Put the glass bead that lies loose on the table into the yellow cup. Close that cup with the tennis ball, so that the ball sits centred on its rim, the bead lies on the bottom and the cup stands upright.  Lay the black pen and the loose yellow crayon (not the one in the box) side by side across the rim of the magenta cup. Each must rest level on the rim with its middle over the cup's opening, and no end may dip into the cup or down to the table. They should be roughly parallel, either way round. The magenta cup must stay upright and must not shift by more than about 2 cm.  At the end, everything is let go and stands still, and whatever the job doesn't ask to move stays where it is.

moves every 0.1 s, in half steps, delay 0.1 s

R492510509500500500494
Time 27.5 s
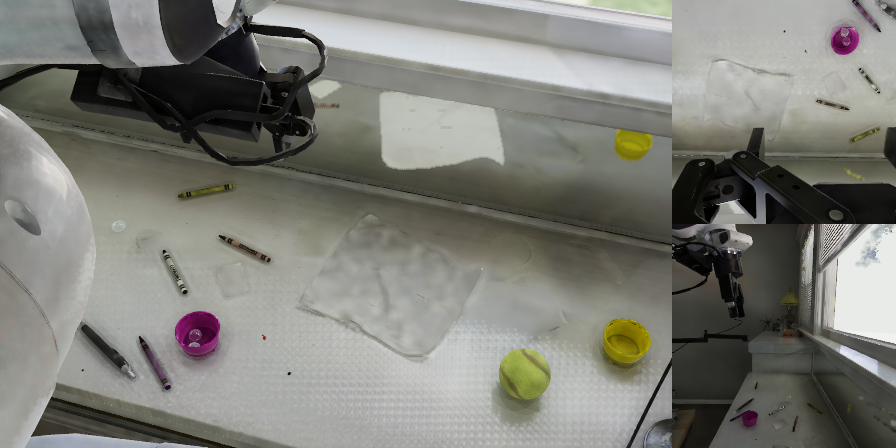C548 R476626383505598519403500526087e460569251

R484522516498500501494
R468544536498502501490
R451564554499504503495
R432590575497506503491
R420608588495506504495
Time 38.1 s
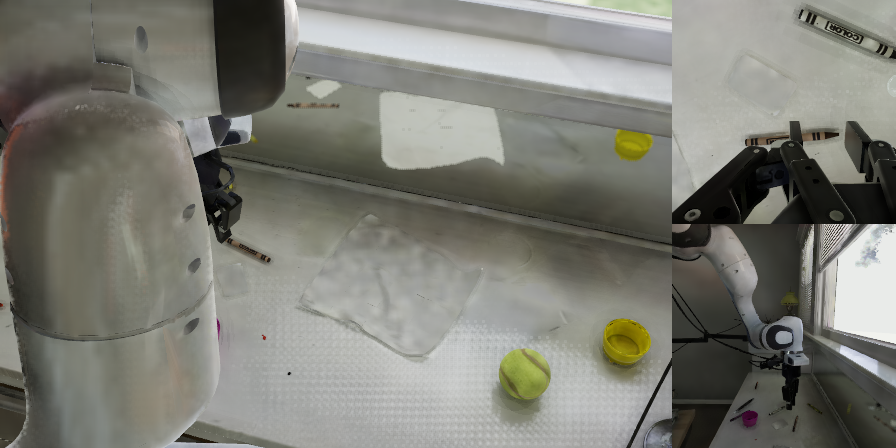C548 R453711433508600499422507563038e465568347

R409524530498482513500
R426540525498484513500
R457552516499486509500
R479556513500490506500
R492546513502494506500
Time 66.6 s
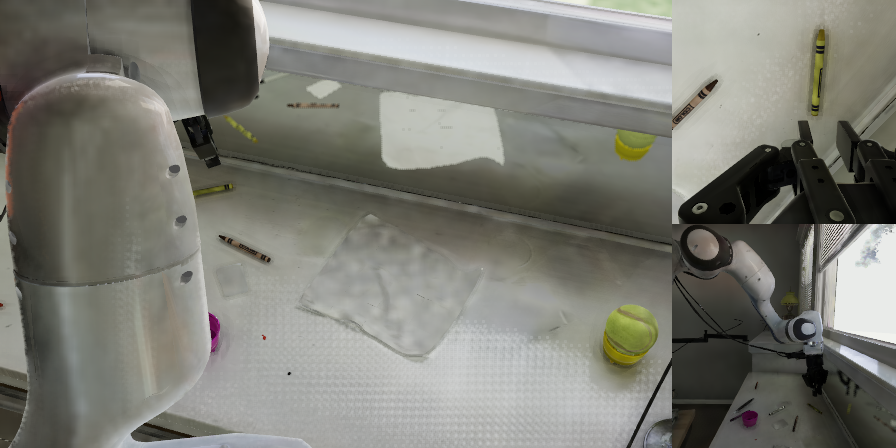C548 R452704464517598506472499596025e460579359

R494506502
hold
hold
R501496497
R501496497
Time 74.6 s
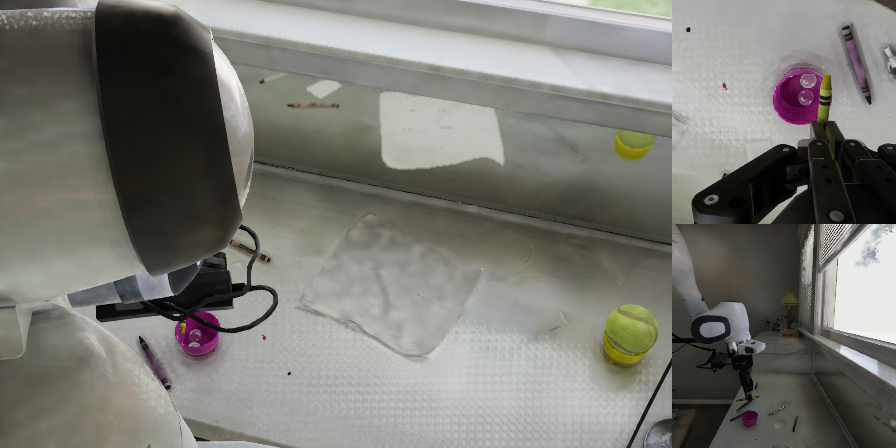C548 R451698393498599516401500487006e463553302

hold
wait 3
R499514496
R500526494
R499546492
R499562492
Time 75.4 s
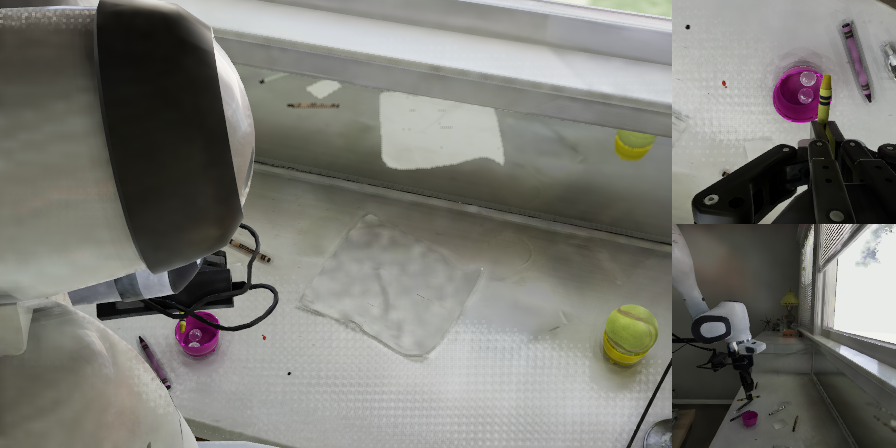C548 R451699393497599516401500487006e463553303

R500568494
R501570497
R500558500
R496544501
R493532504
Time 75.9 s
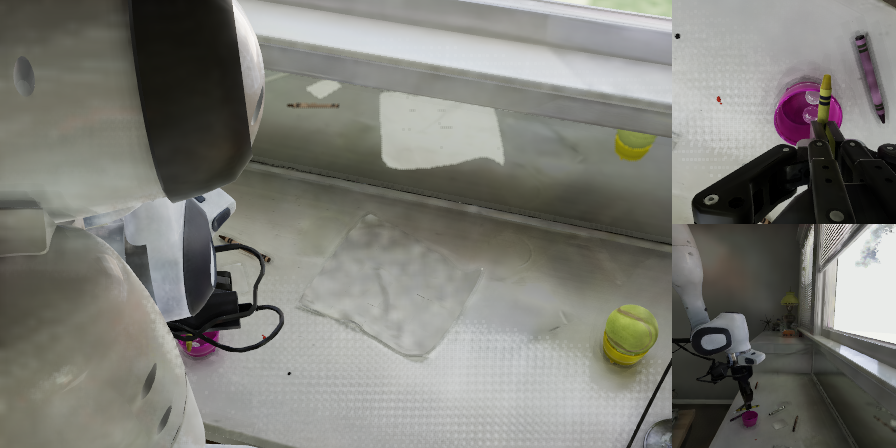C548 R451708392498599516401500485006e463554314

R492522507
R492516507
R492516507
R491512505
R491510505
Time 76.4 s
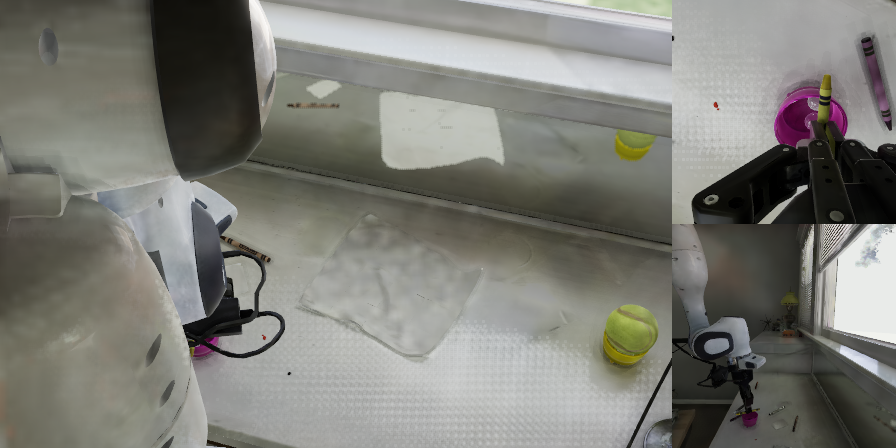C548 R451711392498599515401500485006e464556319

R492510503
R492508503
R492508503
R492508503
R494506502
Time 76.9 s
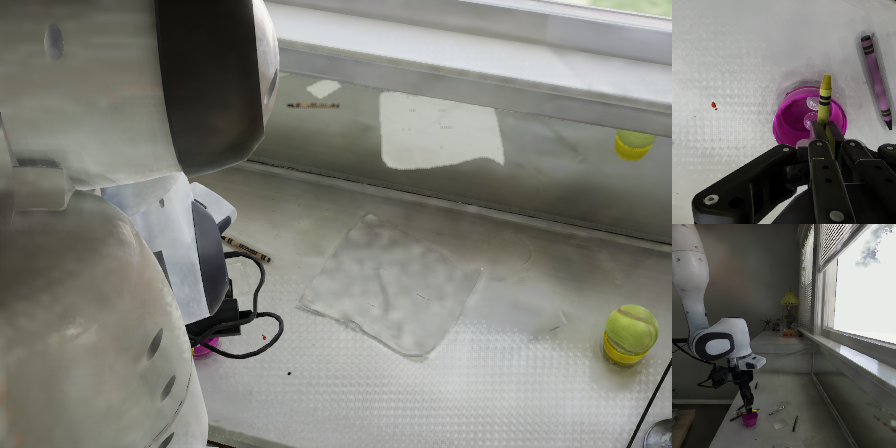C548 R451711393498599516401500486006e465556320

R496506501
hold
hold
hold
hold
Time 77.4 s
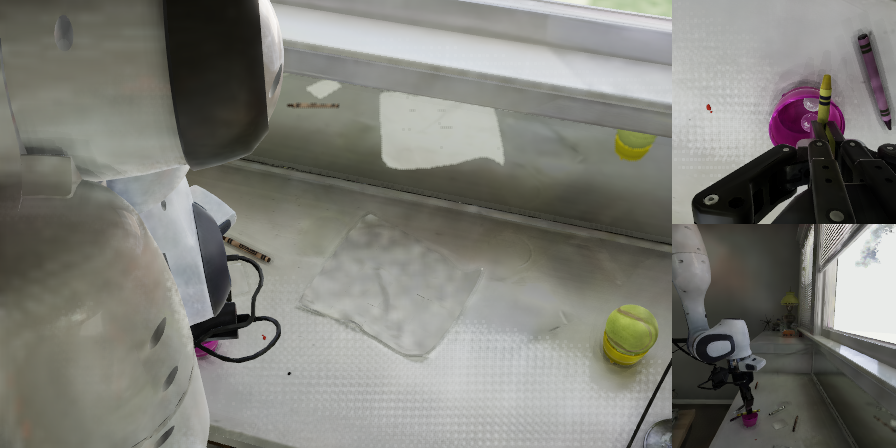C548 R450712393497599516401499487006e465556322

R500496500501500497514
R499496498499500498507
R502498499500502500506
R506498498
R504498499
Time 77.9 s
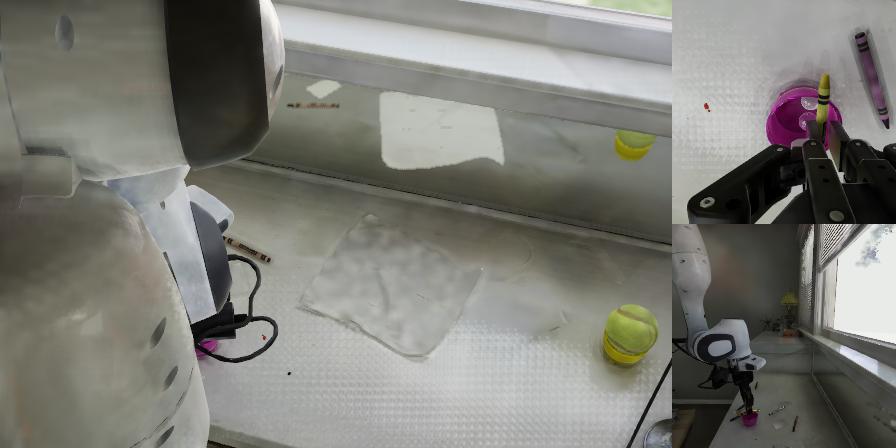C548 R450712393498599516401500487013e465556322

R503498497
R503498497
hold
hold
R499498496
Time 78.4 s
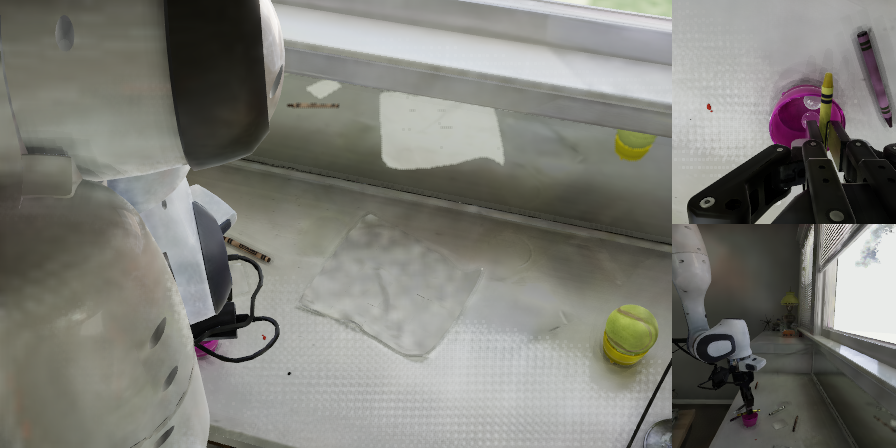C548 R450712393497599516401499488013e465556322

R499498496
R501498496
R501498497
R503498497
R503498497
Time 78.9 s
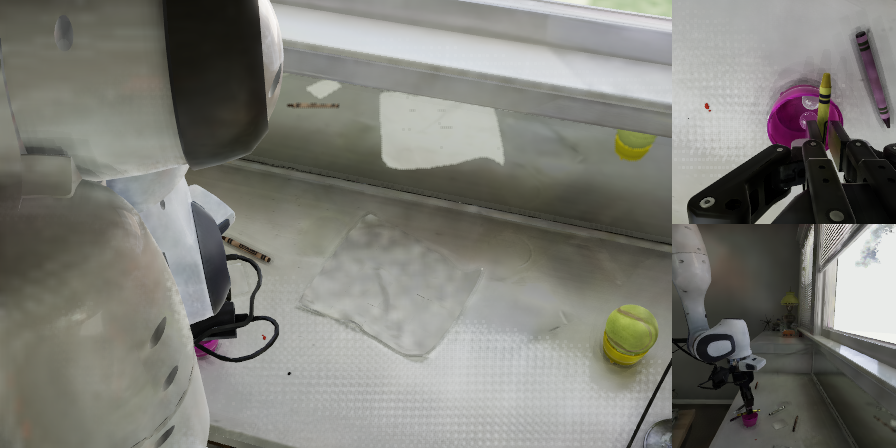C548 R450712393497599516401499487013e465556321

hold
R503482495
R502468493
R479446494496484495500
R458430495493468492500
R418444506491450491500
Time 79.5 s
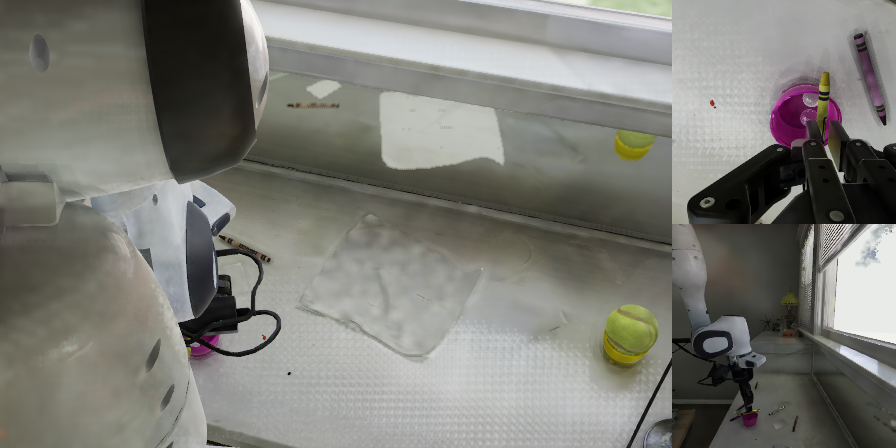C548 R450708392498599515401500484013e463555317

R387466523488440489500
R366490534484432491514
R358510541480428490514
R363522546478434492515
R373530549479440494506
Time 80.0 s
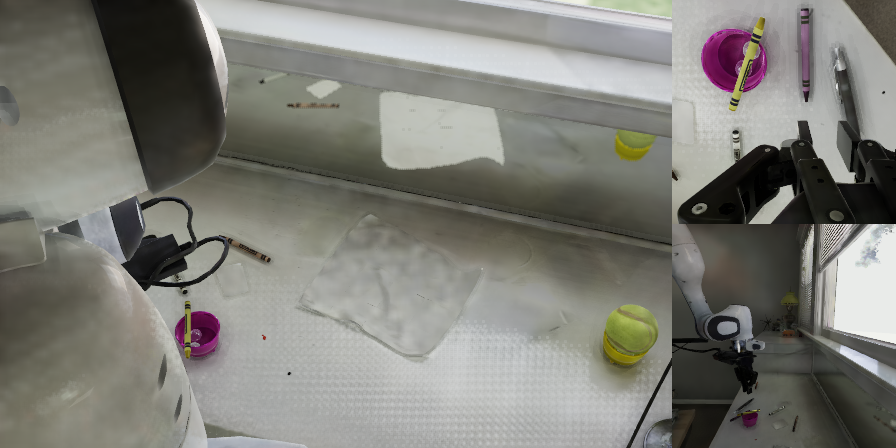C548 R429701394500600508415504447027e460554312

R399534544482456497500
R422532539487468498500
R453528530491480499500
R474522523493488498500
R487516517495494497500
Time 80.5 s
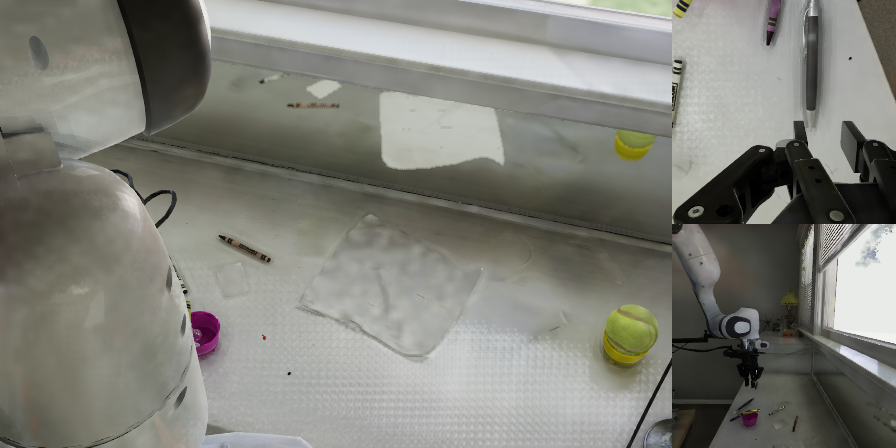C548 R414703398500600501431501428032e457557324

R490514514
R492512513
R491512511
R493512511
R494510508
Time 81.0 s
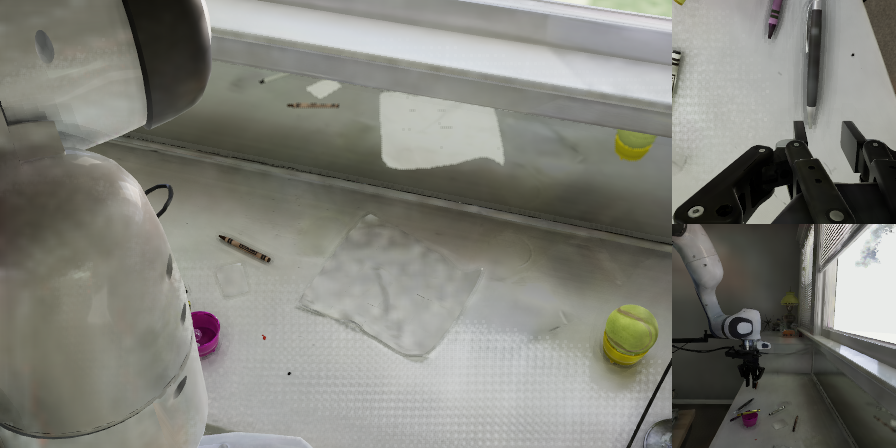C548 R413704399501600500433500426032e456558326

R497506505
hold
hold
R502496499
R501496497
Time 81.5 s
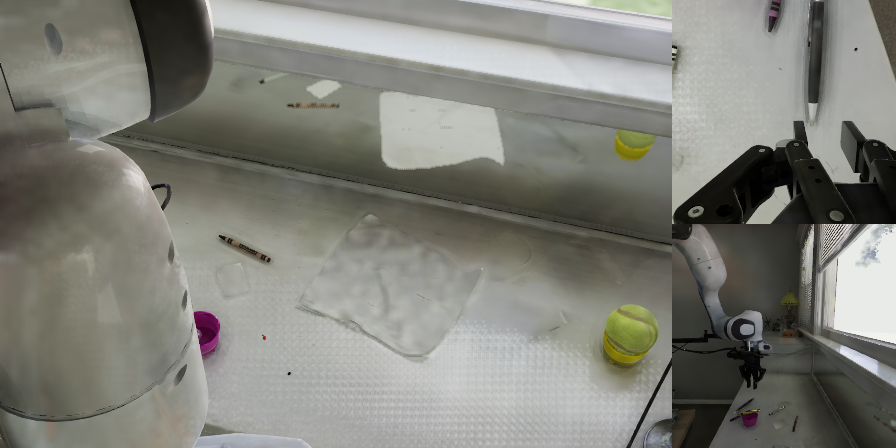C548 R412705400501600499432500426032e456559329

R501496497
R503496497
R504496499
R504496499
R504496499
R504496499
R506506494
R511516490
R518536484
R521552480
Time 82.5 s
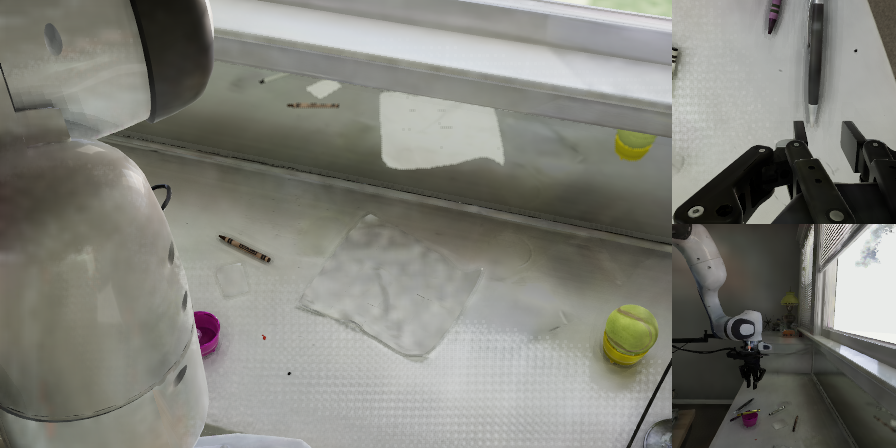C548 R413706399502600498432500426032e456559329

R516566484
R509576489
R502572493502500506500
R495566497502500506500
R490552501502500506500
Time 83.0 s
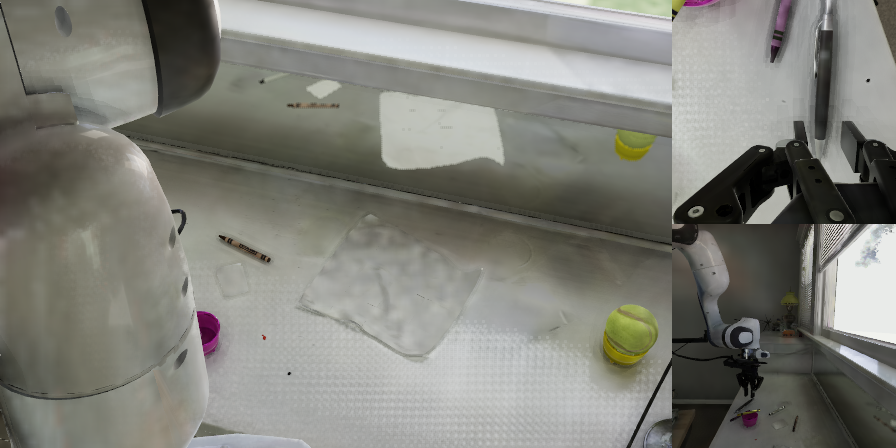C548 R417714397503600498432501426032e457561334

R488540502
R487530504
R487524506
R487520506
R488518508
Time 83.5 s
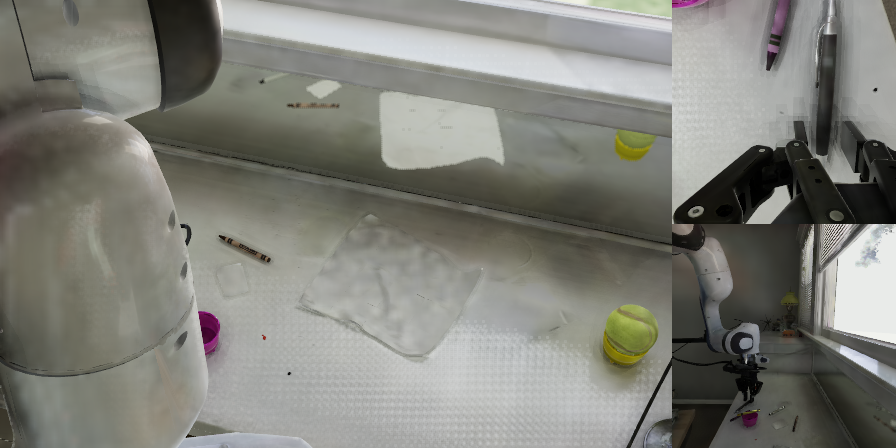C548 R417719396503600498432500426032e456563338

R488516508
R488516508
R485516507
R489516506
R491512505
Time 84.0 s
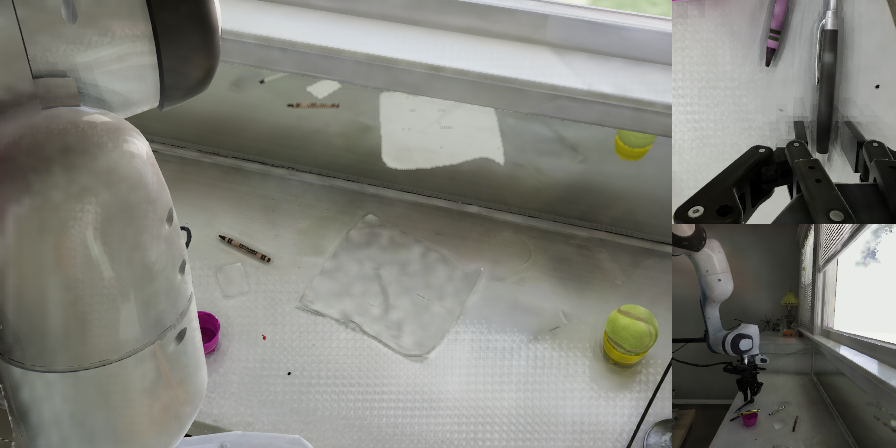C548 R416720396502600499432500426032e456564339

R495506504
hold
hold
R502496499
R502496499
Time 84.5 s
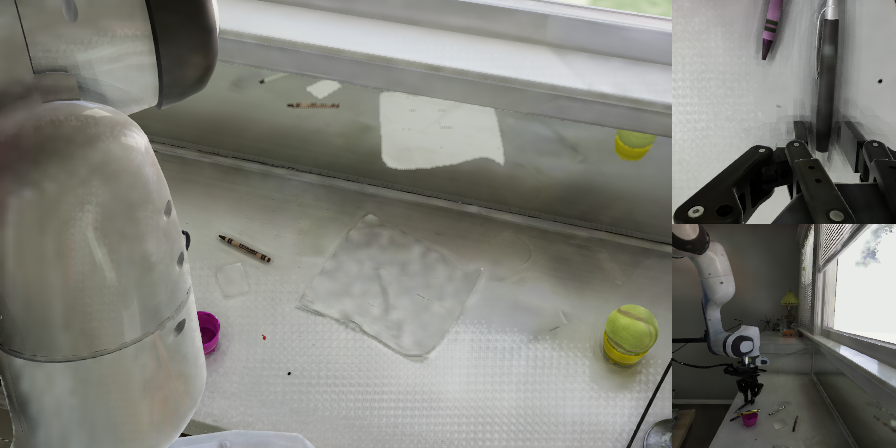C548 R415722397501600499432500426032e455565340

R502496499
R502496499
R501496497
R501496497
R501496497
R501496497
R501496497500500500468
R501496497500500500468
R501496497500500500471
R503498497500500500482
R503498497500500500489
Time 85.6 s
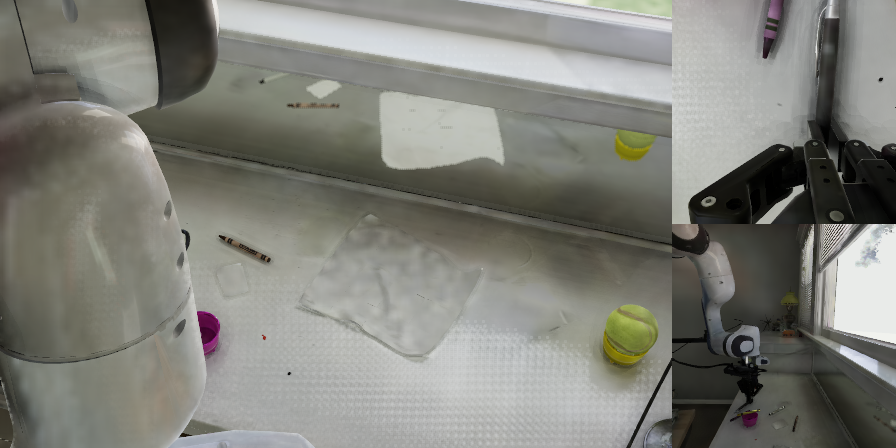C548 R415721397501600499432500426011e455565340

R503500495500500500489
R503500495500500500489
R503500497
R508484499
R513468502
R531438504500514500490
R549414502498526501490
